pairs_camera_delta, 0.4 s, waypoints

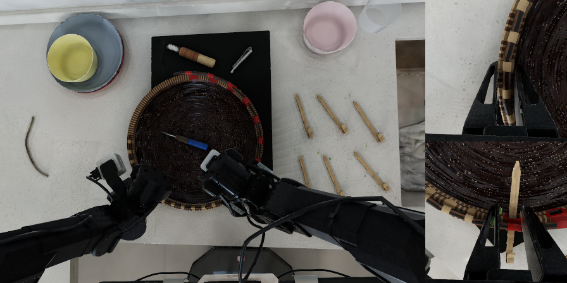R 59 80 627, -12 -10 99, 58 -81 -1, 21. L -174 79 675, -16 -36 92, 86 -51 -5, 14. Camera 706, -10 -5 -99

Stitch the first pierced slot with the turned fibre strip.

R: position x=+2 y=-3 z=+23 rotation rx=+0.0 ry=+0.0 rz=+0.2 grip=-2 | L: position x=+0 y=+0 z=+0 rotation rx=+0.0 ry=+0.0 rz=+0.0 grip=-14
